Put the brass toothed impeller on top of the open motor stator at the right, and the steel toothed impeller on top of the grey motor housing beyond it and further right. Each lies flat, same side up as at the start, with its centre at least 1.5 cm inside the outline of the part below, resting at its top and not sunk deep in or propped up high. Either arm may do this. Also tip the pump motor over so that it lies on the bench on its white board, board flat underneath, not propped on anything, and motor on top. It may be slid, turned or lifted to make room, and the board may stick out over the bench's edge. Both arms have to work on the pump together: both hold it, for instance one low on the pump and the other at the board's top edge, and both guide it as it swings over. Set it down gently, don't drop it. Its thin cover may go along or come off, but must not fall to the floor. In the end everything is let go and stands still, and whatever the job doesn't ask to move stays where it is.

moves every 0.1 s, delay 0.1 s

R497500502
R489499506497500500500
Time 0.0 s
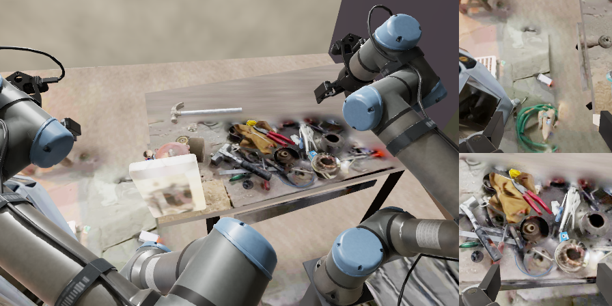C546 R574633435488587548597499526088 L386631388486586549597502524087

R477499512494500501500
R463499519491500501500
R450502525489500501500
R438505529486500500500
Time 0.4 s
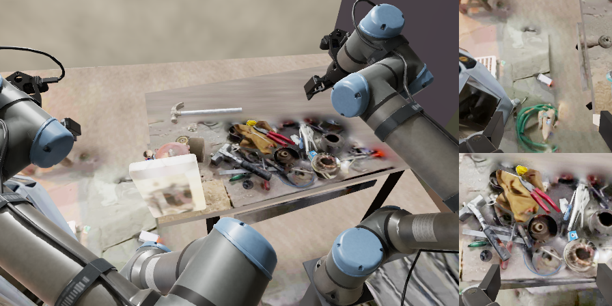C546 R565633439488590542597501526088 L386631388486586549597502524087

R427510532484501500500
R417517533482501499500
R408525532481502499500
R401534529480503497500
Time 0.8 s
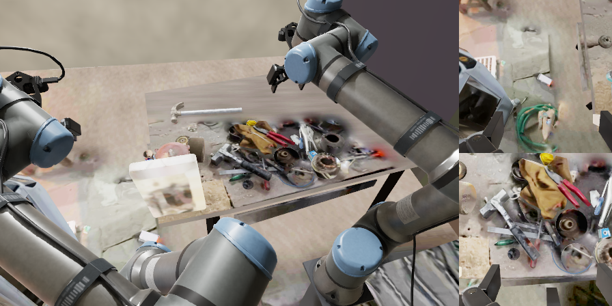C546 R538637451488597523597506524088 L386631388486586549597502524087

R396543524480504496500
R394553519480504494500
R395561512481504493500
R398568505482504491500
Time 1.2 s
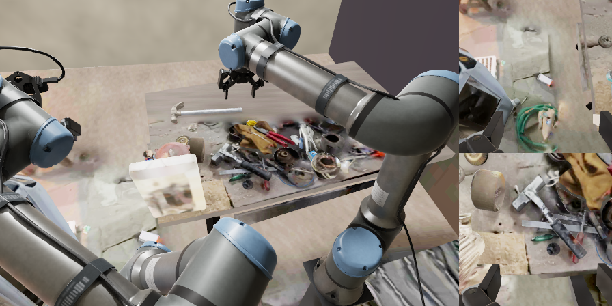C546 R502652459494600499598506518088 L386631388486586549597502524087

R404573498483505490500
R412576491484505490500
R422575486485505490500
R433571483488504490500
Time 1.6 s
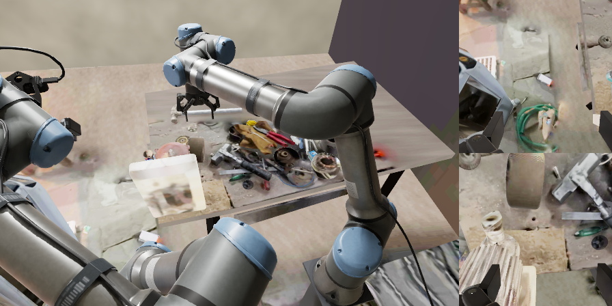C546 R468678458505597478599497512088 L386631388486586549597502524087

R445565482490504491500
R457555482492504492500
R469542485494503494500
R481526491496502496500
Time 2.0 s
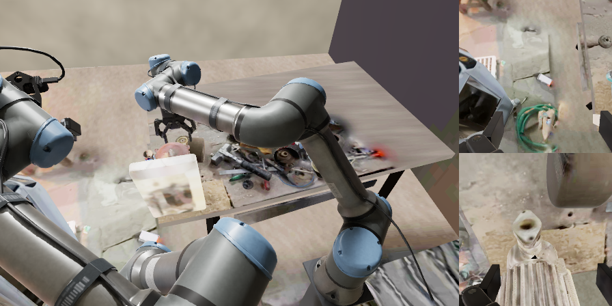C546 R449700452514593466599488508088 L386631388486586549597502524087

R492512496
R498503499
hold
hold
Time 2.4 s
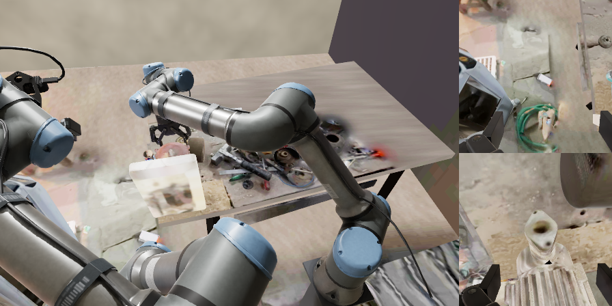C546 R445705450516592463599486507088 L386631388486586549597502524087

hold
R500514498
R503543495
R507569491
R509564490500499500500
R505535494
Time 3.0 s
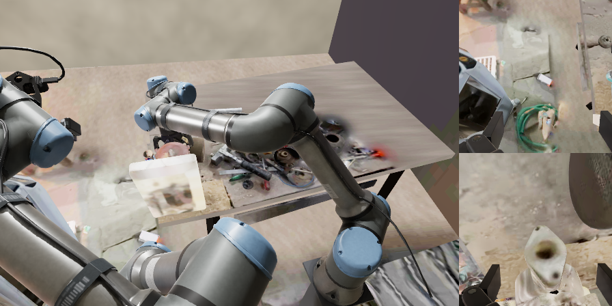C546 R447720448516592463599486507088 L386631388486586549597502524087

R501510498
hold
hold
hold
R500500501500500500460
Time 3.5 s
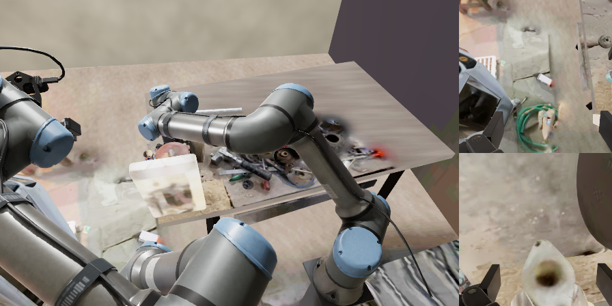C546 R448726447516591463599486508088 L386631388486586549597502524087

R500500501500500500460
R500500500500500500460
R500500500500500500460
R500500500500500500460
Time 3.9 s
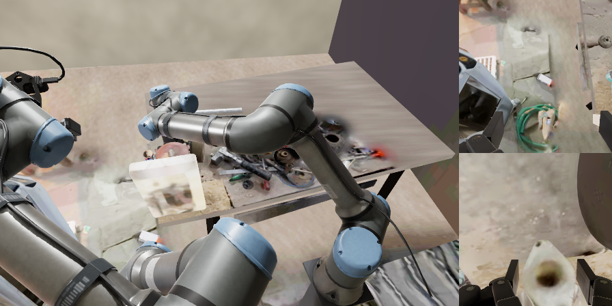C546 R448726447516592463599486508051 L386631388486586549597502524087

R500500500500500500460
R500500500500500500460
R500500500500500500460
hold
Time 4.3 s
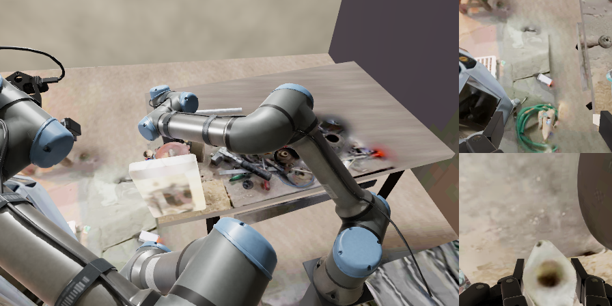C546 R448726447516592463599486508046 L386631388486586549597502524087

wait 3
R500499500501500501490
R500498500
R499497499503499502490
R498496498503498502490
R497495498504497504490
R495494497503497504490
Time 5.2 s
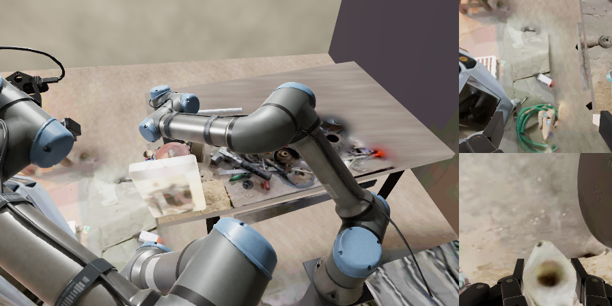C546 R448726447515593466599487509046 L386631388486586549597502524087

R494493497503496504490
R493492497503496503490
R493491497503496502490
R493491497504497502490
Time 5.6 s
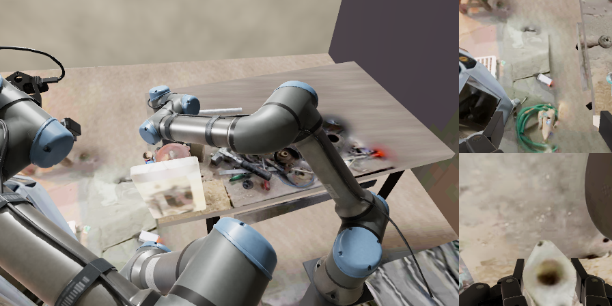C546 R447725446513594470599490513045 L386631388486586549597502524087

R492490497503496502490
R492490497503496502490
R492491497503496502490
R492491497503497502490
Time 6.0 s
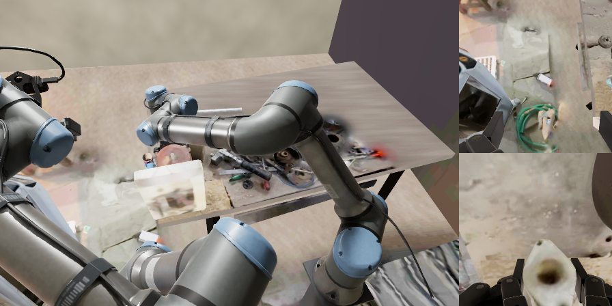C546 R445723445514596474598491517045 L386631388486586549597502524087

R492491497503497502490
R492492497502496502490
R493492498502497502490
R494492499502497502490
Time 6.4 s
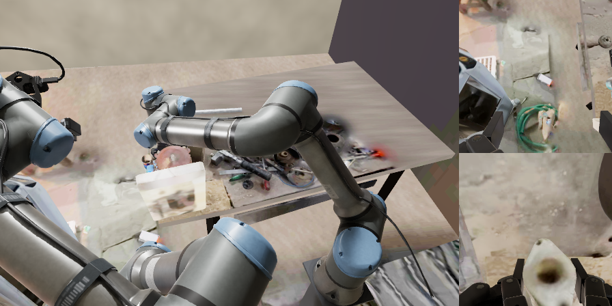C546 R443722444514596477597491521045 L386631388486586549597502524087

R496493500
R497493500
R498494500
R498494500
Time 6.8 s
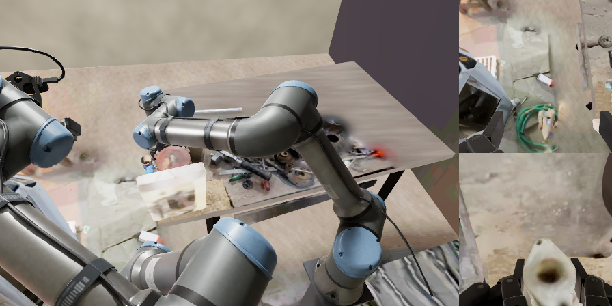C546 R442721444514597479597491522045 L386631388486586549597502524087

R498495501
R498496501
R498497501
R498497501
R498497501
R498497501
R499498501
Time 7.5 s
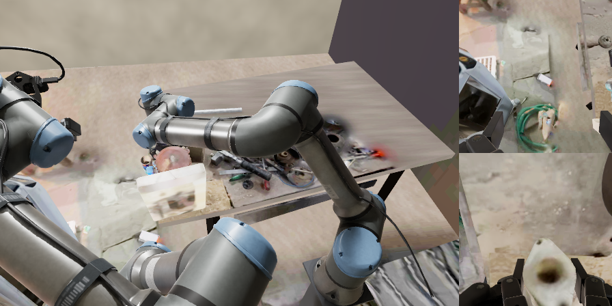C546 R442721444513597479597492522045 L386631388486586549597502524087

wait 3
L501501501501501500500
R499499501 L501503501502502499500
R498499502 L503505502504504499500
R498499503 L503507503505506498500
R498500503 L505509504507508498500
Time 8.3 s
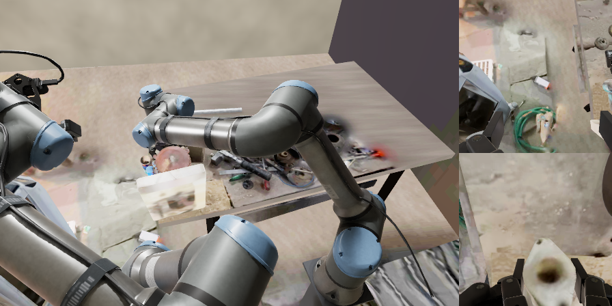C546 R441720444512597479597492523045 L387632389488584553598501521087

R499503503 L505511504508509498500
R499504504500499499490 L507512505510509498500
R499504504 L507512505510510498500
R499504505 L507512506510511497500
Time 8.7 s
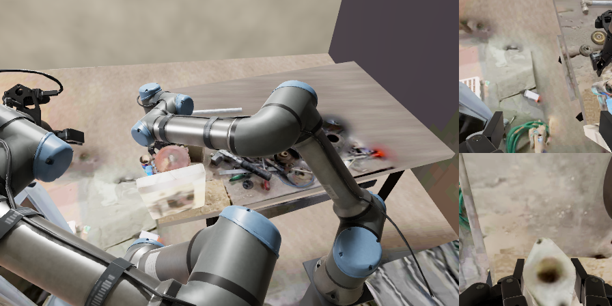C546 R440719445512597479597493523045 L389636390497578562599497510087

R498504505 L507512505510511497500
R498504505500499499490 L507513506510511497500
R498504505 L507513505510510497500
R498504505 L507513506510511497500
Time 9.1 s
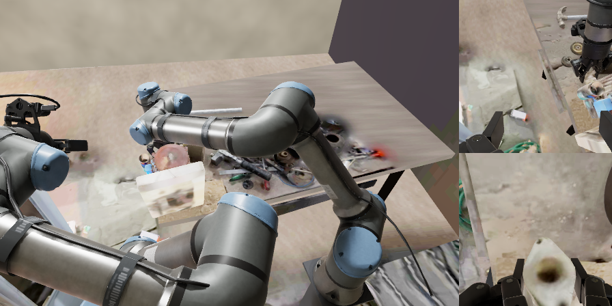C546 R439719447513597480597493524045 L392640392508570571600493495087

R498504506500499499490 L507513505510511497500
R497503507 L507513506511511498500
R497503507500498500490 L507513505511510497500
R497503508 L507512506510510497500
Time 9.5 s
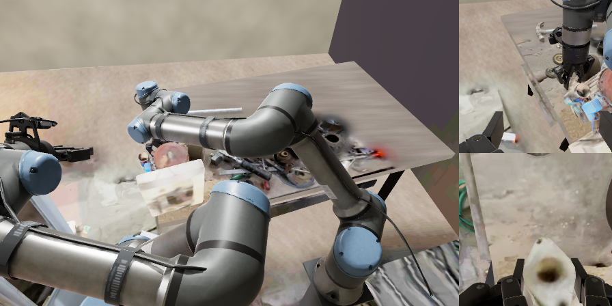C546 R438719449513597480596492525045 L394645394521560577598491481087

R497503507 L506512505510511497500
R497503509500499499490 L506513505510511498500
R497503508 L506513505511511497500
R500500500500500500490 L500500500500500500500
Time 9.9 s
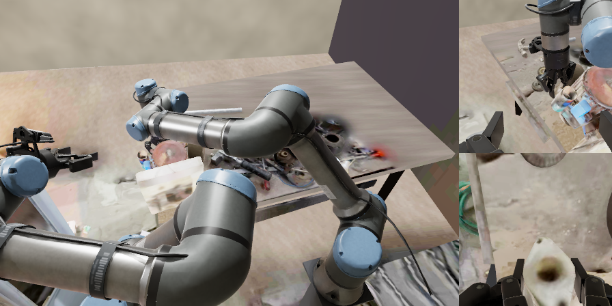C546 R437719451512597481596493526045 L397649396533549581594491467087

R500500500 L500500500500500500500
R508503490 L500498499
R509503486 L502504501503503499500
R508504485
